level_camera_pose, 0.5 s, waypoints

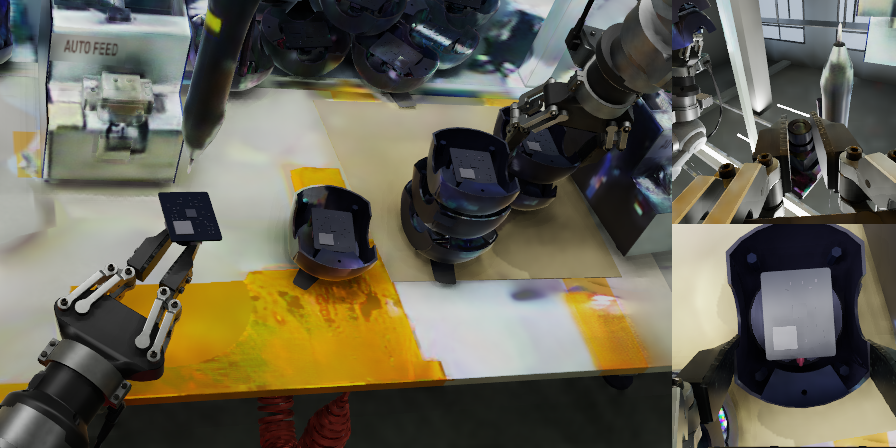R 409 674 783, -3 97 25, 100 2 2, 77. L 51 625 546, 42 -26 87, -90 0 44, 15. Camera 737, 20 71 67, 96 -27 0
R602669446497597525600502502077 L513656387542474587410500544015

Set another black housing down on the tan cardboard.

R598648444497596527600502503063 L513656387542474587410500544000
